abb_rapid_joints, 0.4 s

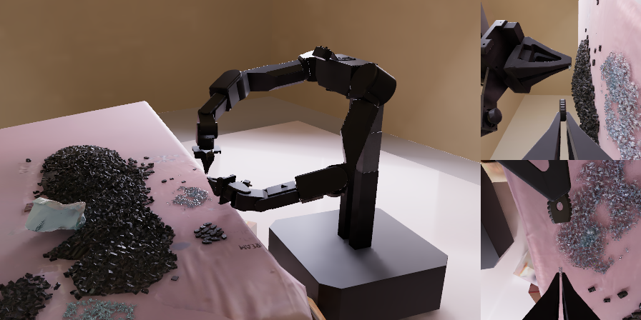R joints -78 12 99 -55 -72 35 69, 540 -51 90, 4 -1 -100, 99 -14 4, 2. L joints 32 -15 -39 52 -54 23 47, 547 38 85, 41 -90 12, 9 -9 -99, 6. Camera 1043 1681 791, -33 -88 -34, -94 35 0
T_ROB_R: MoveAbsJ [-77.7,11.9,98.6,-54.8,-71.6,35.5,68.7], vmax, fine, tool0;
T_ROB_R: g_MoveTo 2.4;
T_ROB_L: MoveAbsJ [32.4,-15.4,-39.5,52.4,-54.3,22.6,46.5], vmax, fine, tool0;
T_ROB_L: g_MoveTo 5.9;

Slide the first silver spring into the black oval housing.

T_ROB_R: MoveAbsJ [-79.4,7.6,98.8,-50.1,-69.5,40.6,66.4], vmax, fine, tool0;
T_ROB_R: g_MoveTo 0.5;
T_ROB_L: g_MoveTo 0.0;
